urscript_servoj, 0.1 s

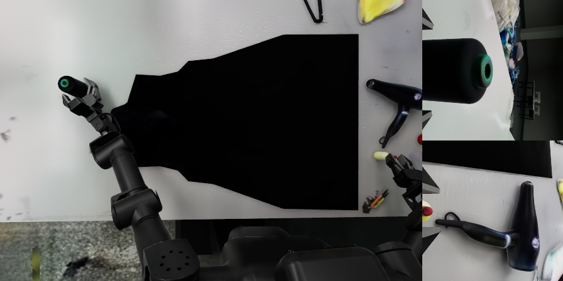R joints 40 -22 -49 -108 -20 37 36, 227 -597 95, 71 -6 -71, -8 -100 0, 41. L joints -16 21 17 -37 21 -20 7, 478 631 31, 75 62 -25, 64 -77 0, 90. Camera 287 202 968, 0 -9 -100, 2 -100 9
servoj([0.6951, -0.3775, -0.8571, -1.8873, -0.3531, 0.6412, 0.6362]) # right
rq_move(157) # right
servoj([-0.2822, 0.3731, 0.2987, -0.6478, 0.3586, -0.3441, 0.1144]) # left
rq_move(40) # left

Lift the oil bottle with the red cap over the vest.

servoj([0.6848, -0.3810, -0.8461, -1.8717, -0.3471, 0.6320, 0.6315]) # right
rq_move(159) # right
